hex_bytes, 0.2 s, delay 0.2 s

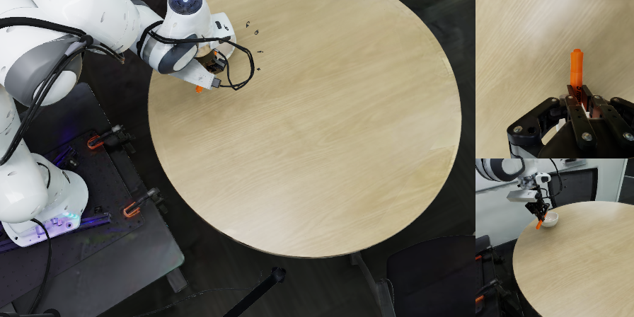R -88 1185 611, 5 100 6, -92 3 40, 17. Camera 1316, 0 96 29, 100 0 0

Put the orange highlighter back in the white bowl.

6B38668167FB789878FFF
